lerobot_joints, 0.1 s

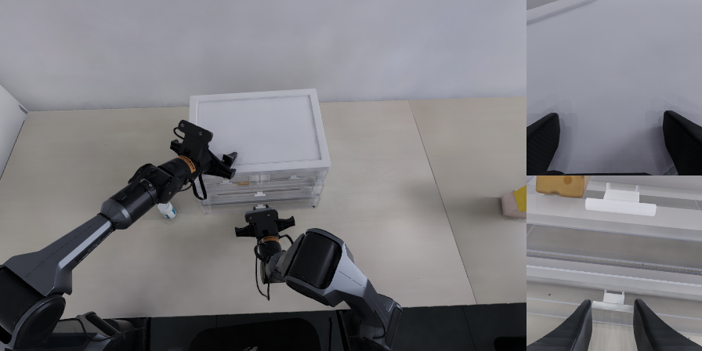R joints 54 121 -37 59 -54 -12, 311 -55 35, 86 11 -49, 14 -99 3, 29. L joints -36 92 -64 4 13 -4, 396 44 242, 68 -42 -60, -53 -85 0, 74. Camera -4 -49 888, 45 -2 -89, -4 -100 0
{"right_j1.pos": 53.6, "right_j2.pos": 121.4, "right_j3.pos": -37.2, "right_j4.pos": 59.0, "right_j5.pos": -54.4, "right_j6.pos": -11.7, "right_grip.pos": 30, "left_j1.pos": -36.3, "left_j2.pos": 92.2, "left_j3.pos": -64.1, "left_j4.pos": 4.3, "left_j5.pos": 12.9, "left_j6.pos": -3.7, "left_grip.pos": 75}

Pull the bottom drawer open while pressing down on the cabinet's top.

{"right_j1.pos": 63.1, "right_j2.pos": 117.9, "right_j3.pos": -33.0, "right_j4.pos": 69.3, "right_j5.pos": -53.2, "right_j6.pos": -12.5, "right_grip.pos": 0, "left_j1.pos": -36.5, "left_j2.pos": 93.2, "left_j3.pos": -63.6, "left_j4.pos": 6.2, "left_j5.pos": 13.9, "left_j6.pos": -5.2, "left_grip.pos": 76}
